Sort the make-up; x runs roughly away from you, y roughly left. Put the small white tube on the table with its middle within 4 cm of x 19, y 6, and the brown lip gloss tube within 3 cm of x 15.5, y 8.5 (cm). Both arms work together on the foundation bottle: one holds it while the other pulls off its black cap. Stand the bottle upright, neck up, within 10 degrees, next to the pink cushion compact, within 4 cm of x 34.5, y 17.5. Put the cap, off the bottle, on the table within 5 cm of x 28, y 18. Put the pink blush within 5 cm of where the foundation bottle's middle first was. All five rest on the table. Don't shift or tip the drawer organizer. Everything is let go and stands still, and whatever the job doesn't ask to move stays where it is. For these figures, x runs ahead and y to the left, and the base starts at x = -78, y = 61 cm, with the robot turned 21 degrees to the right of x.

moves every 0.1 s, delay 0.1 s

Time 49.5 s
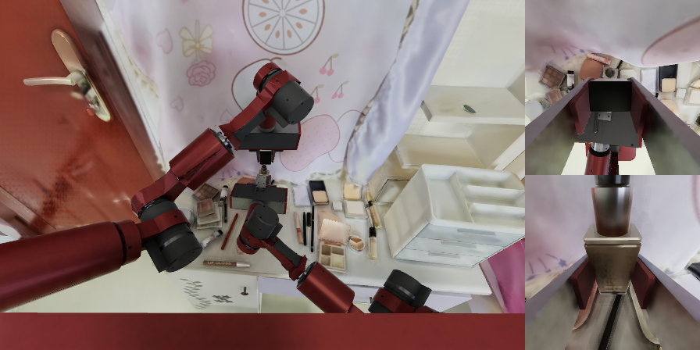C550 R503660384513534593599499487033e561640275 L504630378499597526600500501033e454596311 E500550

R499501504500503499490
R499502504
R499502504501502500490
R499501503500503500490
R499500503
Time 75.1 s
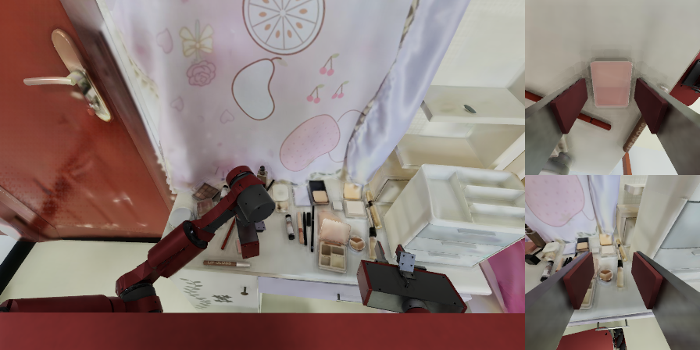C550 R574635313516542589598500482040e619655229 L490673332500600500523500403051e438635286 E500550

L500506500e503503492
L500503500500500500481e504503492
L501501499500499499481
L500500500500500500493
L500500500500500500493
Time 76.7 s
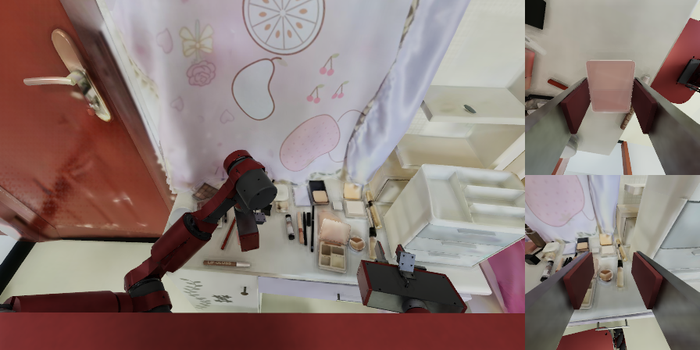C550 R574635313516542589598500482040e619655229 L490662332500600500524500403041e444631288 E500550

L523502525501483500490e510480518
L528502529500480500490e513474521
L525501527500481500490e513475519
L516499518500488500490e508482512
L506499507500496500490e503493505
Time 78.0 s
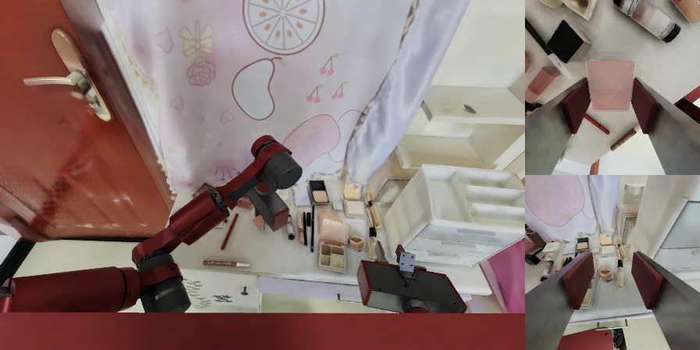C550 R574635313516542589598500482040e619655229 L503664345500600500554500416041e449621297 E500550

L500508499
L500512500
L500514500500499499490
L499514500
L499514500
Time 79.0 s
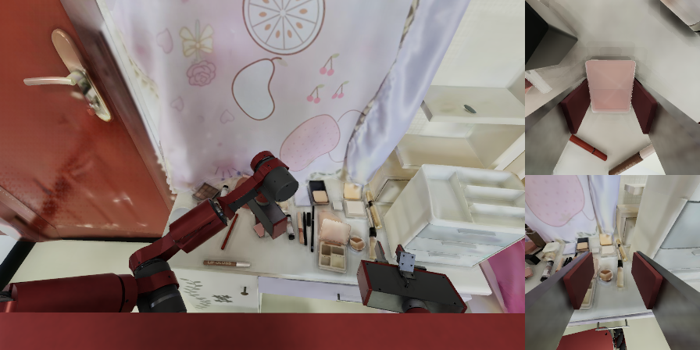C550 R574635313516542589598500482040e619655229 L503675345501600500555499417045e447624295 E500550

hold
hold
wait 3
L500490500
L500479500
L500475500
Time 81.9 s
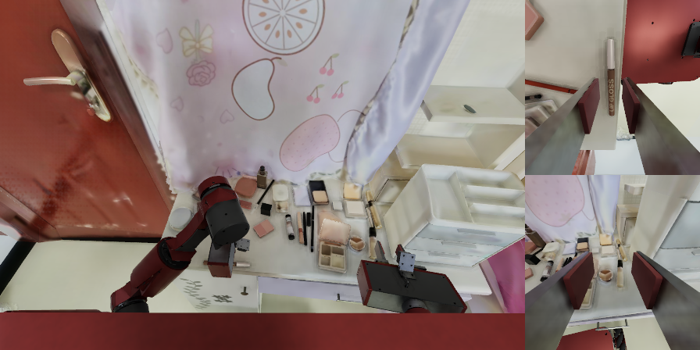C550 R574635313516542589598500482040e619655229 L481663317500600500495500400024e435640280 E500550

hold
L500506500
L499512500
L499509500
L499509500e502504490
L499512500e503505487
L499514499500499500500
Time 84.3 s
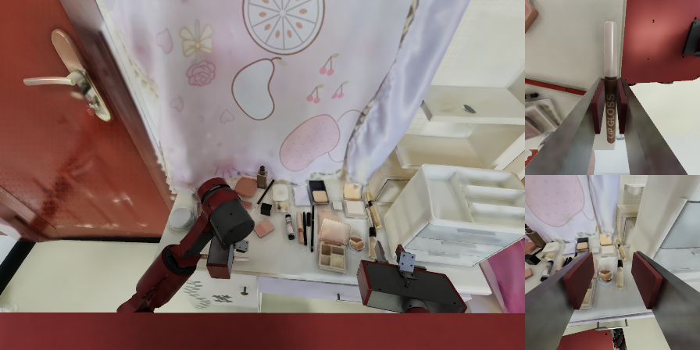C550 R574635313516542589598500482039e619655229 L480662316499600500495500400012e440641274 E500550

hold
hold
L504500501500502500490e502498502
L516500506500505500490e507494506
L530499512501509500504e513487512
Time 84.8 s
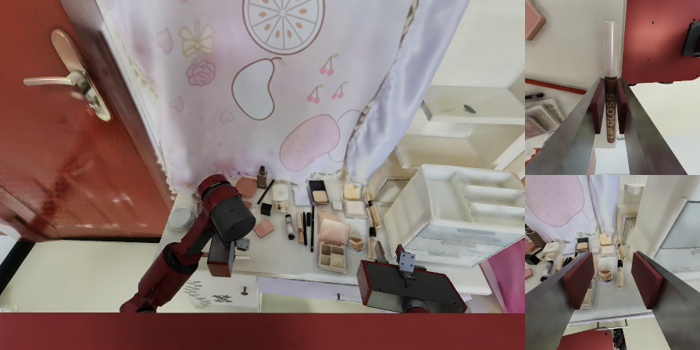C550 R574635313516542589598500482039e619655229 L481662317499600500493500400012e442639276 E500550

L543499516501514500500e518481517
L551499517501517500490e522476519
L554499517500517499490e524473520
L553499514500517499504e524470519
L550500511500517500500e524470517
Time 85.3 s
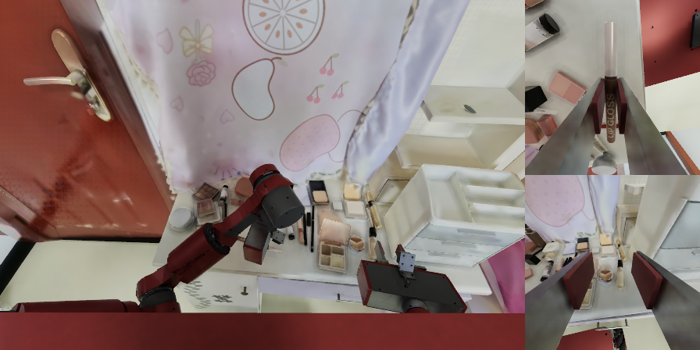C550 R574635313516542589598500482039e619655229 L505663325500600500466500406012e452629284 E500550

L544500508500515500490e522470515
L536499506500512500490e519474512
L527500504500509500504e515479508
L516499502500505500500e509487504
L506499501500502500490e503495502
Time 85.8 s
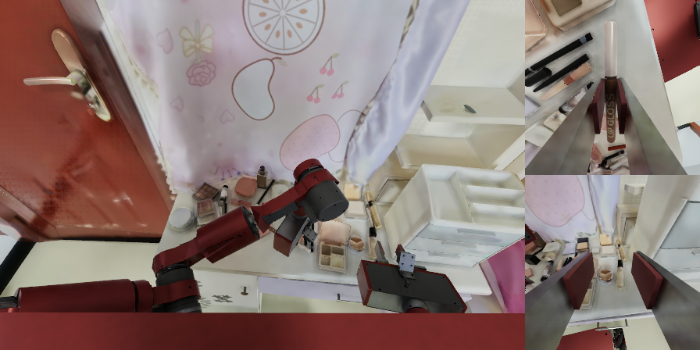C550 R574635313516542589598500482039e619655229 L524664329499600500446500416012e461617290 E500550

hold
L500500500500500500504
hold
L500500500500500500490
L500506500
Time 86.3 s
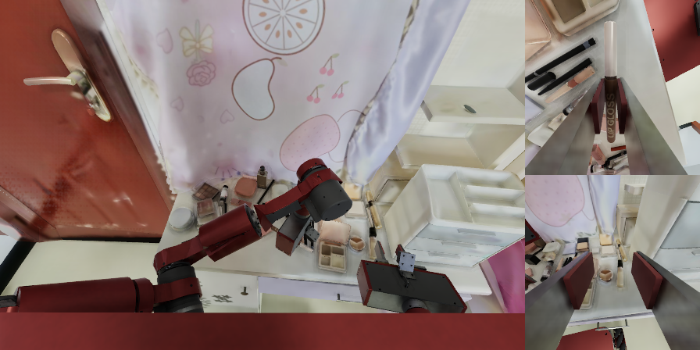C550 R574635313516542589598500482039e619655229 L525663329500600500445500417012e462616290 E500550

L500512500500500500504
L500508500
L500508500500500500490e504504490
L500512500e505505488
L501514498499499500504
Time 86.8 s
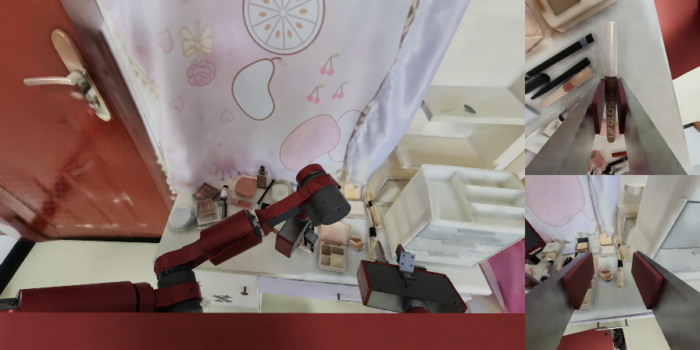C550 R574635313516542589598500482039e619655229 L525668329499600500444500417012e462617289 E500550

L500513499
L500513500500500500490
L500511500
L499507500500500500504e503503492
L500505500e505503491
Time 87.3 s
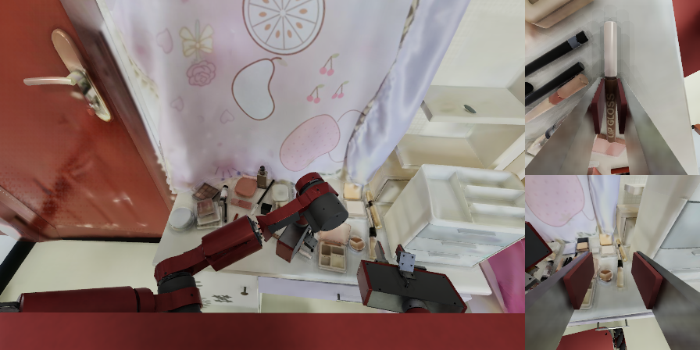C550 R574635313516542589598500482039e619655229 L526674329500600500445500416012e462619287 E500550

L501503499500500500514
L500501499500500500510
hold
hold
hold
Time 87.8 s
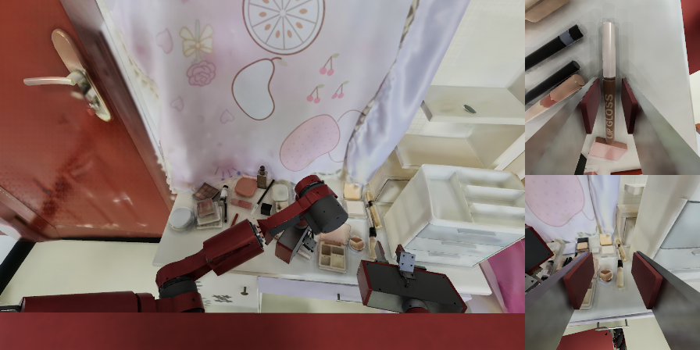C550 R574635313516542589598500482039e619655229 L525675329499600500445500417022e464619285 E500550

hold
L500492500
L500484500
L498474500499500498500
L497466499498500497500
L492460497496500494540
L487457496494500491540
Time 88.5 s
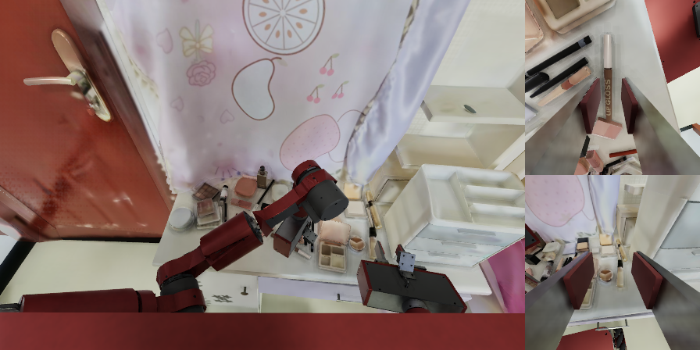C550 R574635313516542589598500482039e619655229 L524663328503600497445500417034e464618286 E500550

L485457495494500490540
L485457495494500490530
L485456495493500490512
L485456496493500490500
L489463497495500492500
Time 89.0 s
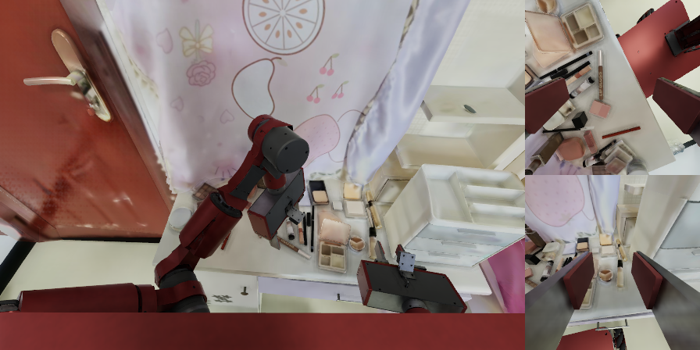C550 R574635313516542589598500482039e619655229 L516640325521597486445499417091e463617287 E500550

L491471497496500494500
L495484498498500496500
L499496500e496500505
Le496500505
hold
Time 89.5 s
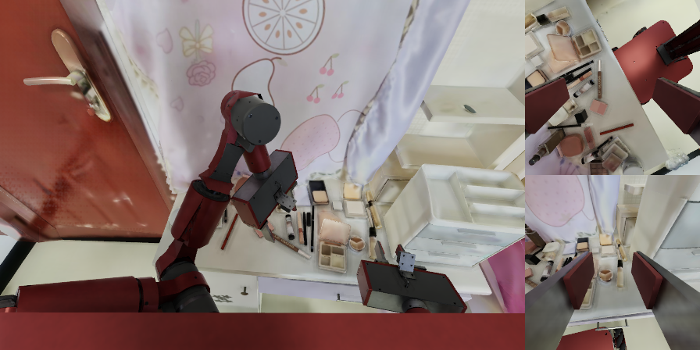C550 R574635313516542589598500482039e619655229 L513630324529594481445500417091e464614289 E500550

hold
hold
hold
hold
hold
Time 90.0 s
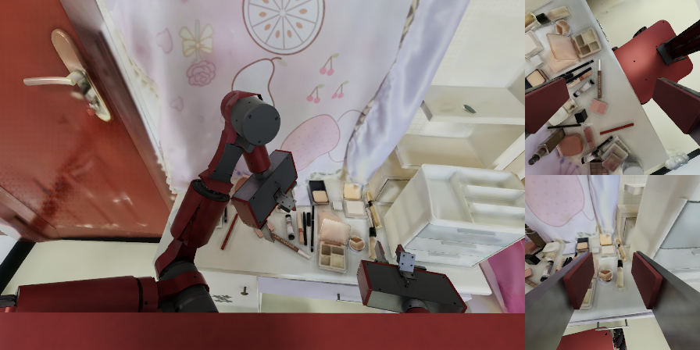C550 R574635313516542589598500482039e619655229 L513630324529594481445500417091e464615289 E500550

hold
hold
hold
hold
hold
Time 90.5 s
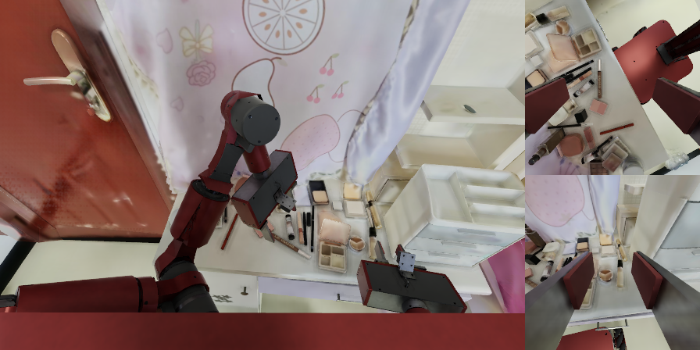C550 R574635313516542589598500482039e619655229 L513630324529594481445500417091e464615289 E500550

hold
hold
hold
hold
hold
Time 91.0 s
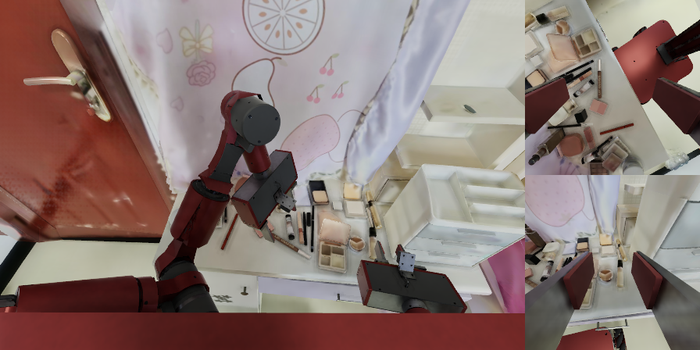C550 R574635313516542589598500482039e619655229 L513630324529594481445500417091e464615289 E500550

done
